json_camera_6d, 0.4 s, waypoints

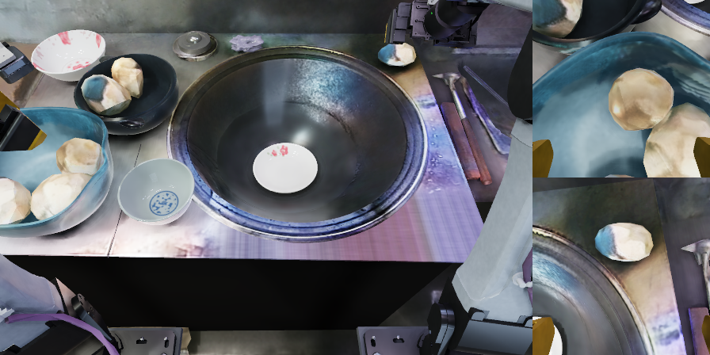R 303 -272 674, 7 -7 99, 99 9 -6, 93. L -381 -88 544, 37 19 91, 75 52 -41, 85. Camera 544, -1 -57 -82
{"right": {"position": [0.303, -0.272, 0.674], "rotation": [0.084, -0.993, -0.080, 0.994, 0.089, -0.063], "gripper": 0.093}, "left": {"position": [-0.381, -0.088, 0.544], "rotation": [0.552, -0.833, -0.047, 0.748, 0.519, -0.414], "gripper": 0.085}}

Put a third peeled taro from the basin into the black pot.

{"right": {"position": [0.302, -0.284, 0.678], "rotation": [0.083, -0.990, -0.117, 0.993, 0.093, -0.079], "gripper": 0.093}, "left": {"position": [-0.380, -0.087, 0.544], "rotation": [0.549, -0.834, -0.049, 0.747, 0.516, -0.420], "gripper": 0.086}}
